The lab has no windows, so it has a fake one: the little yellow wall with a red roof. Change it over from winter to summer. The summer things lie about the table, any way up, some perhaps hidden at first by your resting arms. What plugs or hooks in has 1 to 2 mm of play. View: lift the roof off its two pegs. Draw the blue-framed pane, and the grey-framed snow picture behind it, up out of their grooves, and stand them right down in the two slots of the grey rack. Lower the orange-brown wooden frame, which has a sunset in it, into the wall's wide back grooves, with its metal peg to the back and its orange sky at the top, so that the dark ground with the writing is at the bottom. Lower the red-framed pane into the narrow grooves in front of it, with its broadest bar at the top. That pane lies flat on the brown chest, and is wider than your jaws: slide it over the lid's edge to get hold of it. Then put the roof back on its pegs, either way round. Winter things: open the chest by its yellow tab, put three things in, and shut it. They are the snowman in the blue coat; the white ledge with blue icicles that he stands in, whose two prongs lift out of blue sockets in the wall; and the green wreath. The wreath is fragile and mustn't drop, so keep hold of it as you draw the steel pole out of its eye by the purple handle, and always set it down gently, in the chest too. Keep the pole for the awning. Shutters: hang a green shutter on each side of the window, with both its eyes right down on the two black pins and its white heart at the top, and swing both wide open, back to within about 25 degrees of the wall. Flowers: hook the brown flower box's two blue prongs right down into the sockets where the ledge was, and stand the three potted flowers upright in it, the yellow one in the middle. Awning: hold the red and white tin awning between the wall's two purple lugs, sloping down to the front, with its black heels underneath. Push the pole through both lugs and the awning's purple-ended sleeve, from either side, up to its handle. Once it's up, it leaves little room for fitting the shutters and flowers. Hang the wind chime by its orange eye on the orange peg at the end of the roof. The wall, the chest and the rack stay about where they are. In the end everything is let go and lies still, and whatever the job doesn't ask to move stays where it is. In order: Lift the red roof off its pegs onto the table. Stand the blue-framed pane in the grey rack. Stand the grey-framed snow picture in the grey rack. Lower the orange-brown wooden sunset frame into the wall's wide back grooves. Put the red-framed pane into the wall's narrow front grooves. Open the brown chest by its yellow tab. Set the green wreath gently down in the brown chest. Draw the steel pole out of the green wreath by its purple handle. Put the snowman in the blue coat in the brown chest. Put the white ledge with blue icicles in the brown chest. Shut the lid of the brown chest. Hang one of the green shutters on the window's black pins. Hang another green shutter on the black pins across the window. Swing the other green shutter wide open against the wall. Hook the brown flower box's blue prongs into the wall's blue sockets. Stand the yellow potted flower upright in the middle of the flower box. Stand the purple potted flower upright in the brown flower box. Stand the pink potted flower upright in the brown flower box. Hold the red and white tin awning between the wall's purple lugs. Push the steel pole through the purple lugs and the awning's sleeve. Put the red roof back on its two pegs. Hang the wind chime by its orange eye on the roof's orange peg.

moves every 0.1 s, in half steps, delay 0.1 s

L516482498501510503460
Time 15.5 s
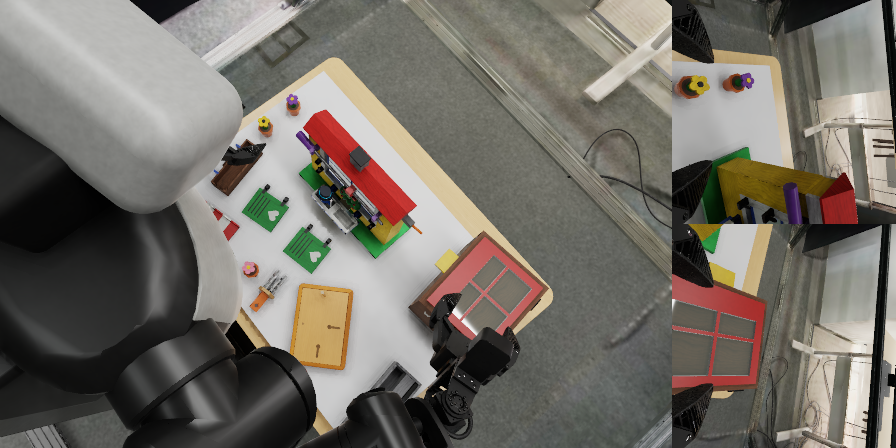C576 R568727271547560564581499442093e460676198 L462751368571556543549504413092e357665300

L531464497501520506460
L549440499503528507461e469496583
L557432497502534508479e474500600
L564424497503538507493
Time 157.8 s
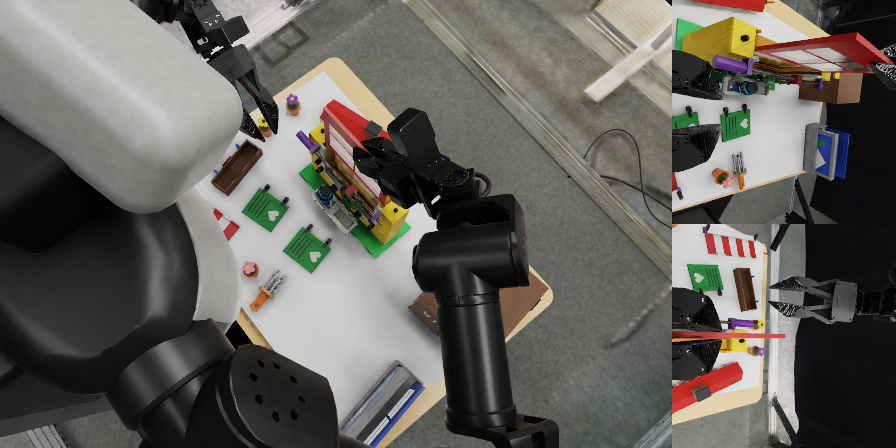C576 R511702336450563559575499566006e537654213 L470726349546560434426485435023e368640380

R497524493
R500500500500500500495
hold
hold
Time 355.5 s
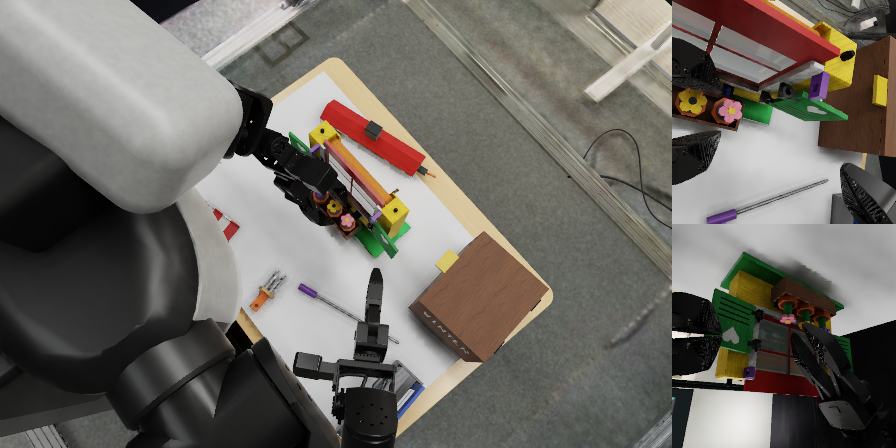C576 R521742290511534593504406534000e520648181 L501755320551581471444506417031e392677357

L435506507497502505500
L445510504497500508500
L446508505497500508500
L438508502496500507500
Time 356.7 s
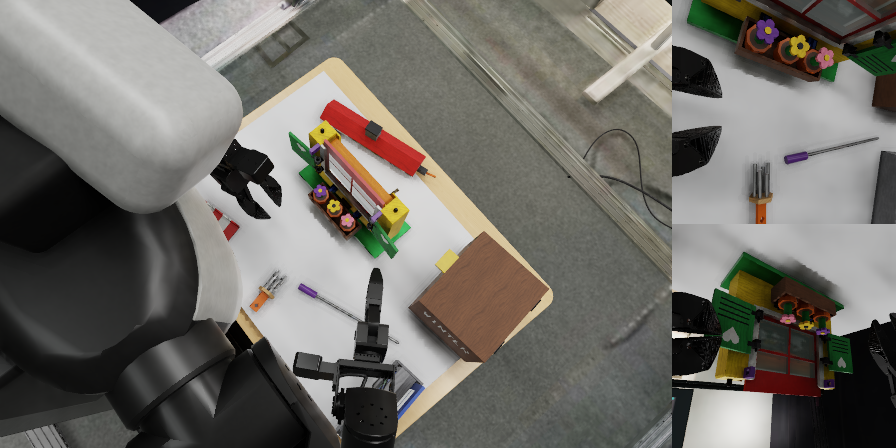C576 R521742290511534593504406534000e520648181 L467760322540585465442494419028e371664364

L429514506497500508500
L456508504
L455508503498500506500
L443508503497500505500
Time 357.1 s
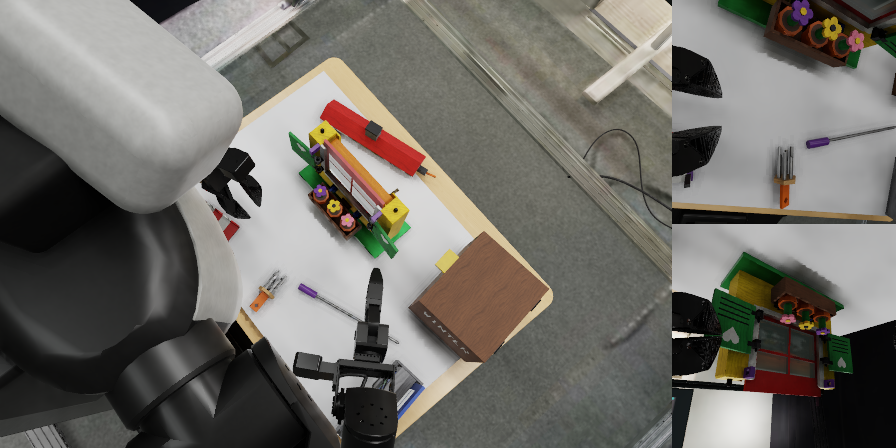C576 R521742290511534593504406534000e520648181 L456762323536586463442490419028e366658366

L426514506497500508500
L451512506498500506500
L453510505498500506500
L442510504497500508500e480476501
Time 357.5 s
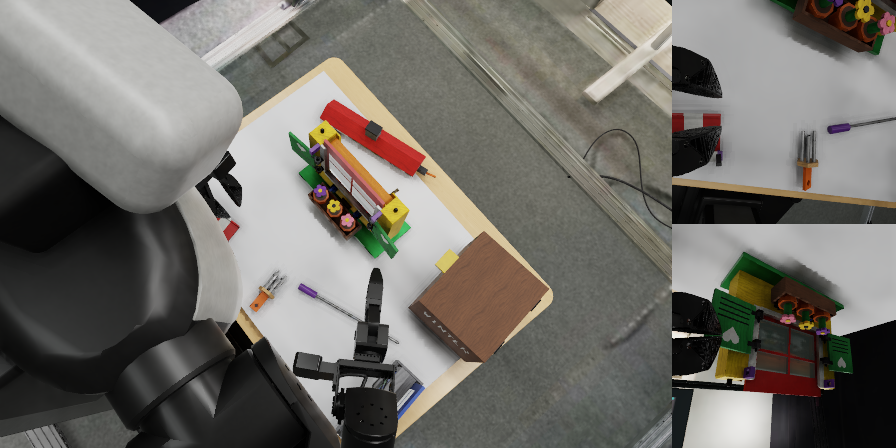C576 R521742290511534593504406534000e520648181 L445764323533586461442486420028e362653367

L425516508498502511500e478470504
L455510503
L453510505498500506500
L447508503497500505500
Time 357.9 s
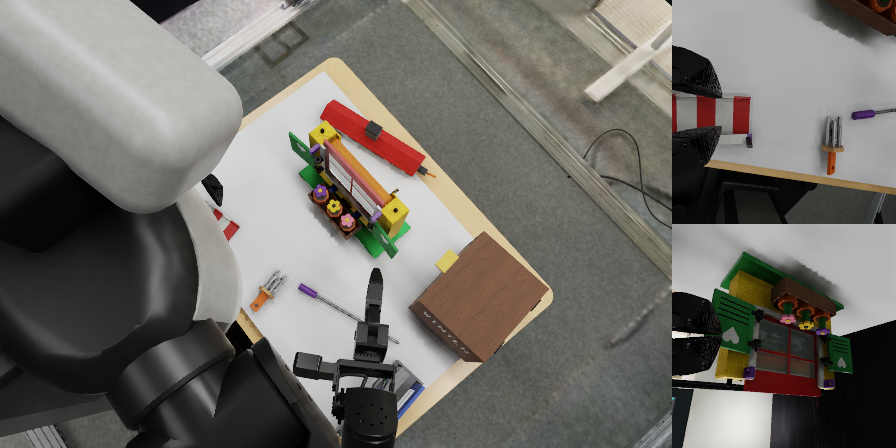C576 R521742290511534593504406534000e520648181 L434767324528587459442482421028e359648368

L440512508498500506500
L452510504498500506500
L472506503
L480504501
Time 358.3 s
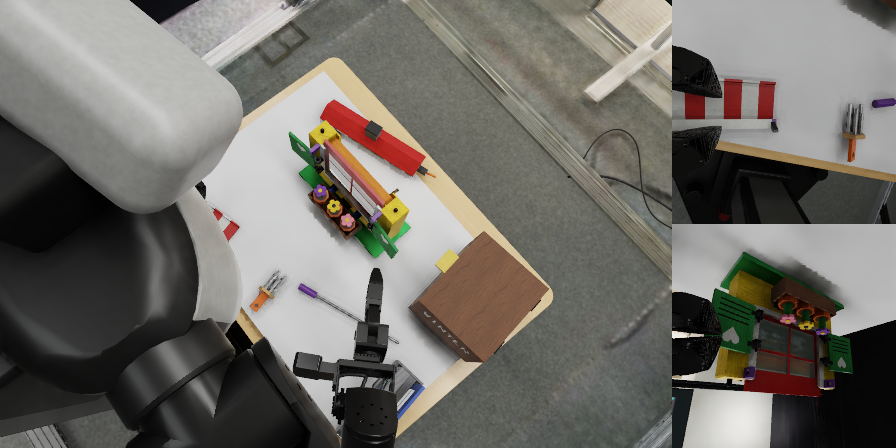C576 R521742290511534593504406534000e520648181 L424769325524588458442479421028e358644370

L478504500499500502500
L474506502
L478504500499500504500
L479504498
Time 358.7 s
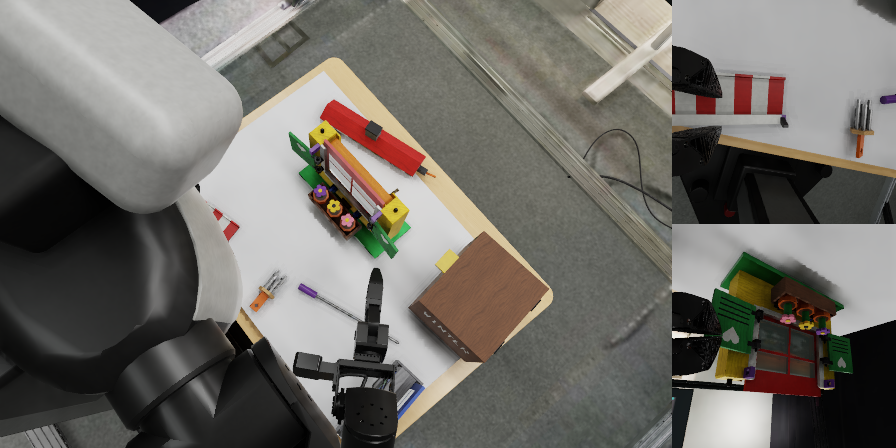C576 R521742290511534593504406534000e520648181 L420770326523588458442478422028e358643370

L485502497
L482502498
L481504499498498503500
L487502498
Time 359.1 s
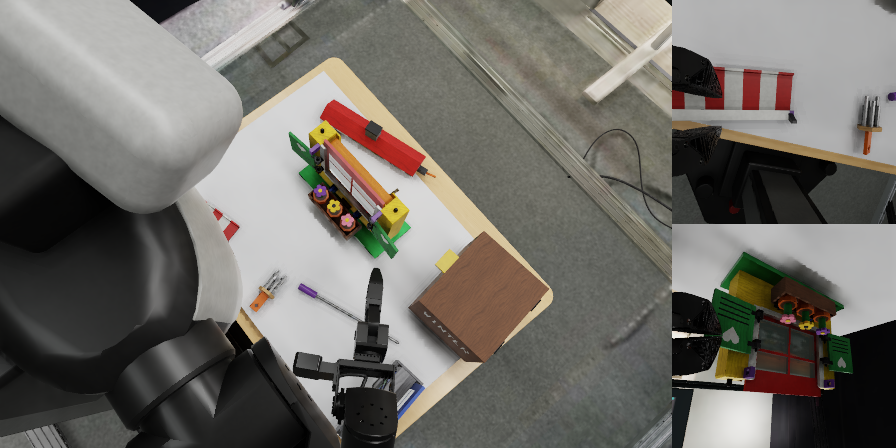C576 R521742290511534593504406534000e520648181 L417770326522588458443477422028e357642371

L495500497
hold
hold
hold
hold
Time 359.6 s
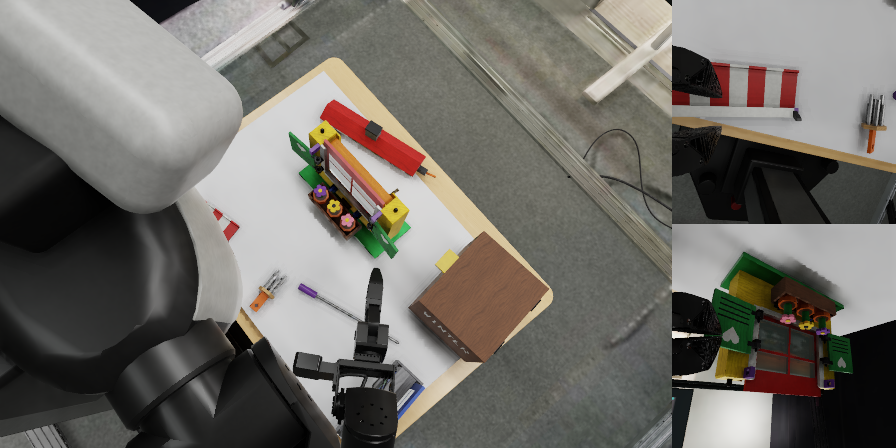C576 R521742290511534593504406534000e520648181 L417770325522588457443476422028e357643370

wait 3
L507520493
L512536486
L512536482
L510530485
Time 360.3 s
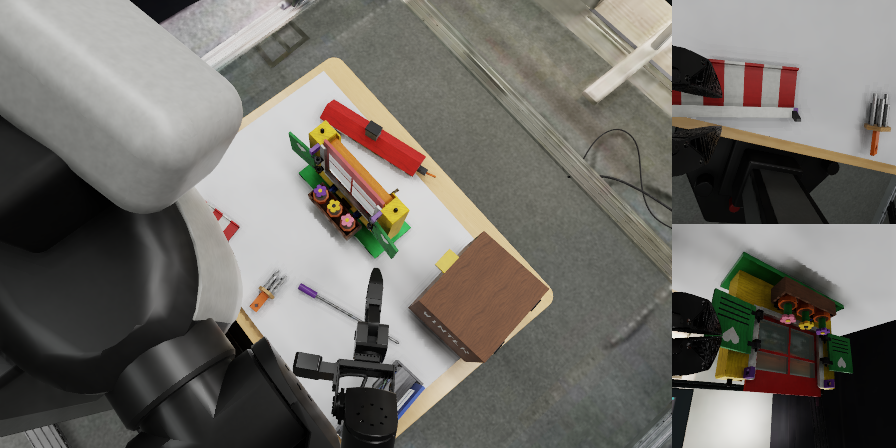C576 R521742290511534593504406534000e520648181 L418775323522588457443476421028e357647367

L508524488
L506520492
L504516493
L504514493
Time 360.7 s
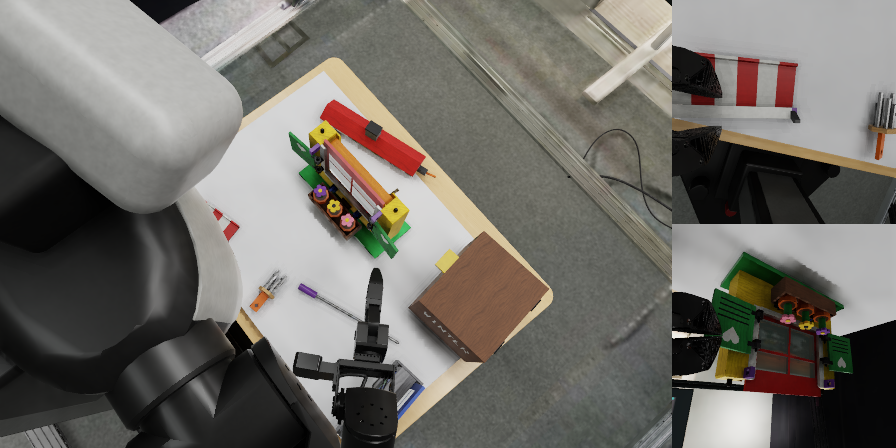C576 R521742290511534593504406534000e520648181 L419779321522588458443476421028e358651364

L506510494
L506510494
L503512495
L503512495
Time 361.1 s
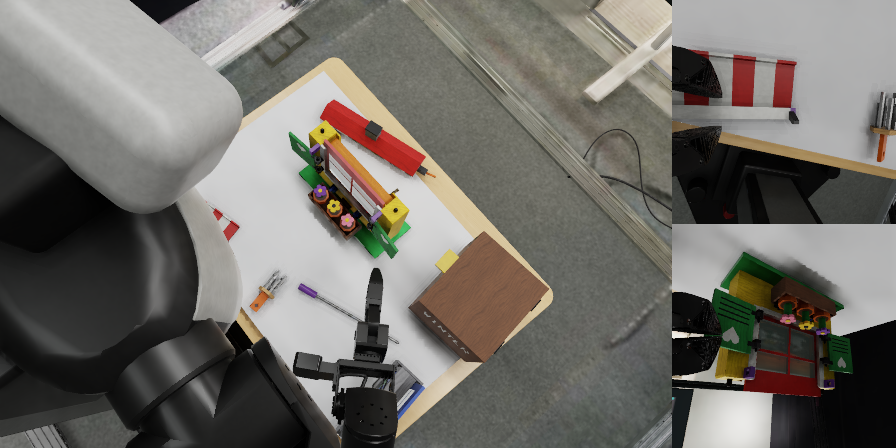C576 R521742290511534593504406534000e520648181 L420782320522588458443476421028e358653363

L502506497
L500506500
L497506501
L497506501
